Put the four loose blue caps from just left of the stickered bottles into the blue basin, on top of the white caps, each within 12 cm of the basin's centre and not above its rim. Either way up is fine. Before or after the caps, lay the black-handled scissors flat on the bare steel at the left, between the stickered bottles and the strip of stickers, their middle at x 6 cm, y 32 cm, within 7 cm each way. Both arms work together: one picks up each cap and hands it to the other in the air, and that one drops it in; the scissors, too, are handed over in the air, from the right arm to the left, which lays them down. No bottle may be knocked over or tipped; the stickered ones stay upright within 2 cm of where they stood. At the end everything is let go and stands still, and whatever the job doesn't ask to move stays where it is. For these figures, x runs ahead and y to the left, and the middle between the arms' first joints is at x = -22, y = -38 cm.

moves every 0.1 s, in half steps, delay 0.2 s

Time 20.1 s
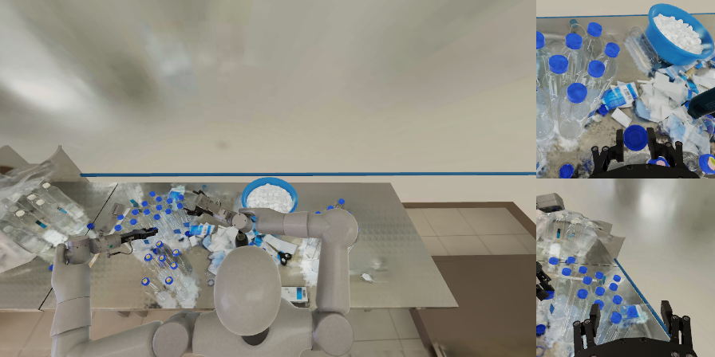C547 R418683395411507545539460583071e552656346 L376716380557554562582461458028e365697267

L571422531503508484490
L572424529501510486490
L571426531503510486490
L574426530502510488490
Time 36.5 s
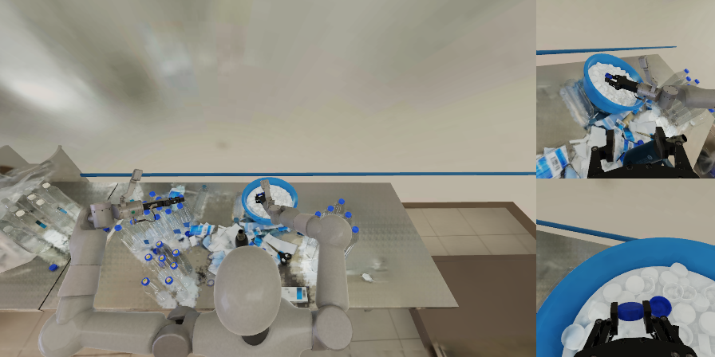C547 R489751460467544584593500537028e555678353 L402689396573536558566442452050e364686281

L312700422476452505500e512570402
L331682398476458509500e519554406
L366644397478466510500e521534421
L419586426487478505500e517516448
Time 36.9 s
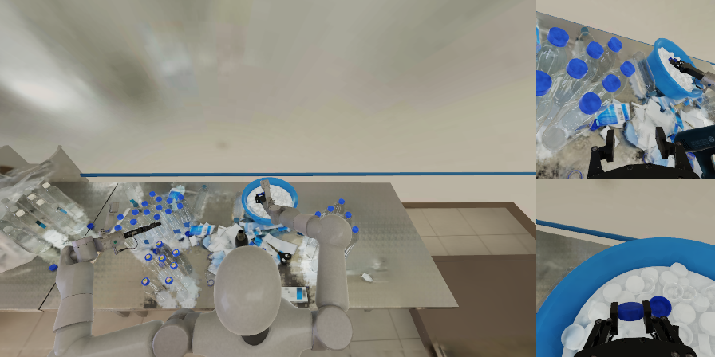C547 R489751460467544584593500537028e555678353 L365728382551549571579441484050e365698267

L468534467494490501500e506504479
L491506492
hold
hold
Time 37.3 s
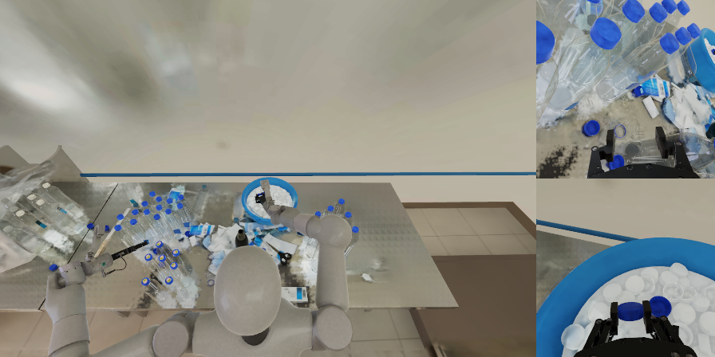C547 R489751460467544584593500537028e555678353 L355739373543555572581442496050e368701258

hold
L498540512491506525500e493486513
L494616531478522577500e483462541
L507650553475542609500e480450565
L527612546485542583500e485464562
L528550522493524533500e494484531
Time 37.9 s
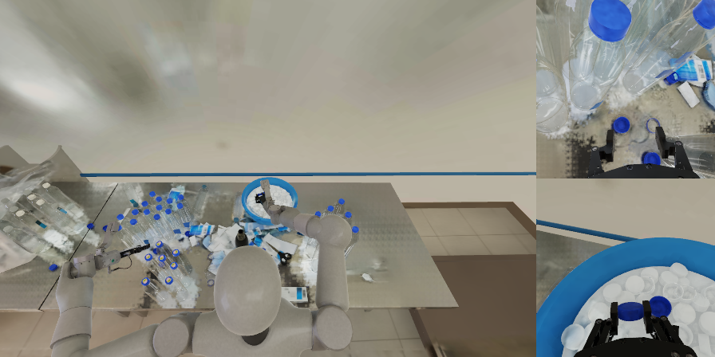C547 R489751460467544584593500537028e555678353 L352754377524574563597476492050e366698262

L508516502497506505500
hold
hold
hold
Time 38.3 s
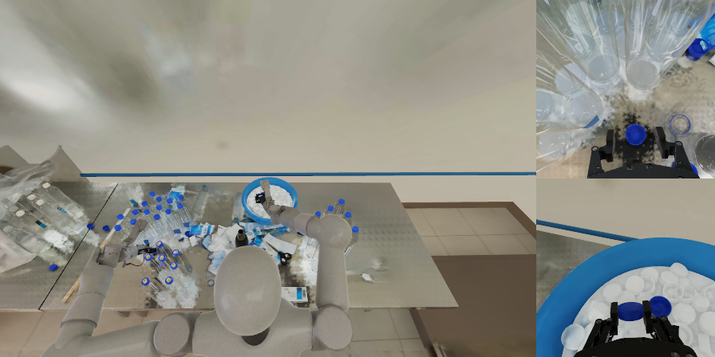C547 R489751460467544584593500537028e555678353 L355764382513582556598500478050e364694269

hold
R500500500500500500524 L502512500500500500496
R500500500500500500524 L502524500
R500500500500500500518 L500532498
R500500500500500500505e524524501 L500522498
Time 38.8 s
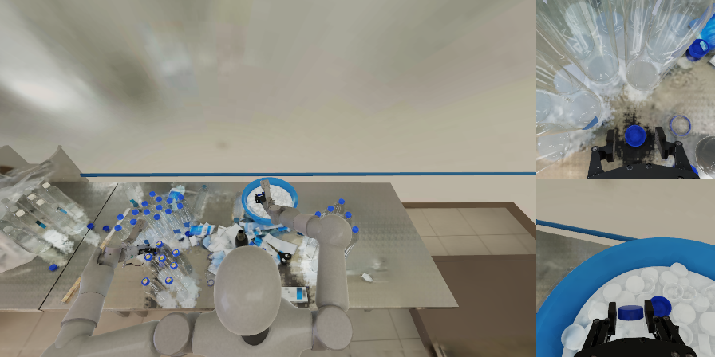C547 R489751460467544584593500537040e555678354 L356765382513581557598499478048e364693270

Re529530500 L500522498
R506506499 L500526500
L500532498e499510504
R498494502 L500522498e500510502
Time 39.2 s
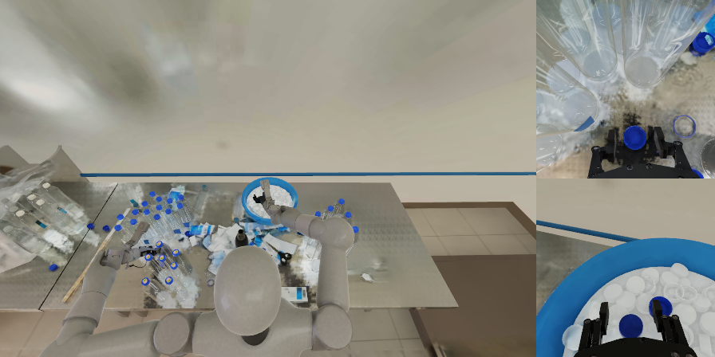C547 R489752460467544584593501536051e558681354 L356771382513581557598499478047e364693271

R498496502e515518499 L499502506502500500471
Re515516499 L495498503502500500471
R506504501 L498500502500500500481
L500500500500500500490
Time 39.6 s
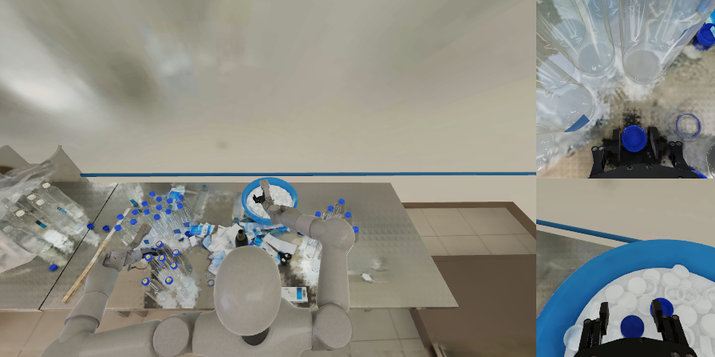C547 R488751460466543584593500537051e559682354 L356774382513582556598499478032e364694271

L500498500500500500490
L500500500500500500490
R471472474506490499500 L502454502501500496490
R443446447513480499500 L501410504501502494490
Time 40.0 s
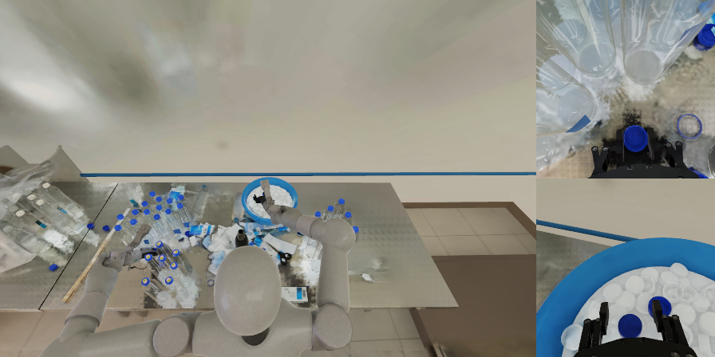C547 R489751460467543584593500537051e559682353 L356774382513582556598499478028e364694271

R429428438516476499500 L517386518509506486490
R433428439516478499500 L532390521511510478490
R431430439516478499500 L539396518509510475490
R431428439517476497500e510472490 L545400520507510477490
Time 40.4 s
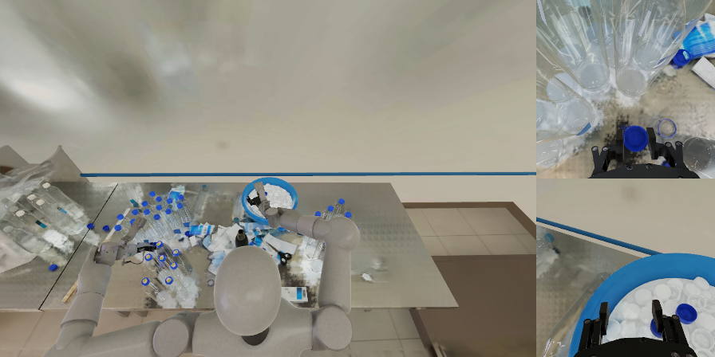C547 R478741450456537582587496548051e561677352 L360757383523579557596491474028e364695270

R431428437517476497500e508474491 L551402519507510477490
R431430437516478499500 L556402518509510477490
R429428436516476499500 L558404516508510479490
R427428436516476499500 L558406516506510479490
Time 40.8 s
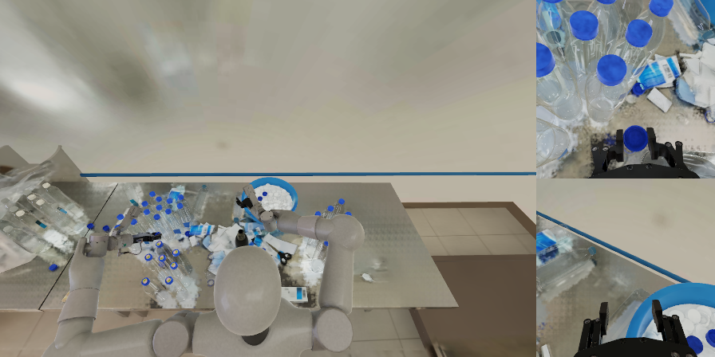C547 R463726436442527577577487562051e562670350 L371735386543569558590474465028e364694273

R426428436516476499500 L560406517506508479490
R426428434516476499500 L562408517506508479490
R426428432516476499500 L564410515506510481490
R426428432517476497500 L564410515506510481490
